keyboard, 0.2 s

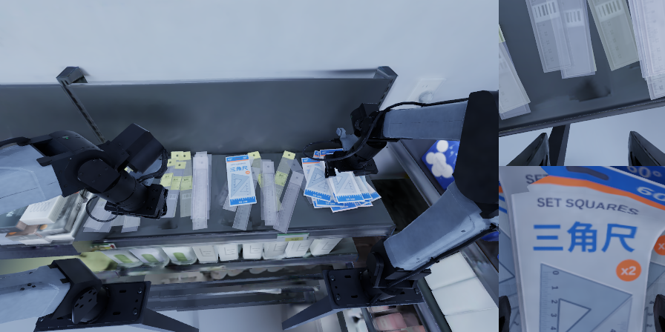R 308 528 420, -1 98 21, 100 -1 8, 95. L -219 462 250, 2 97 24, 99 0 -11, 55. Camera 573, 2 77 64, 100 -3 0

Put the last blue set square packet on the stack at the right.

R> a1 r15 x1
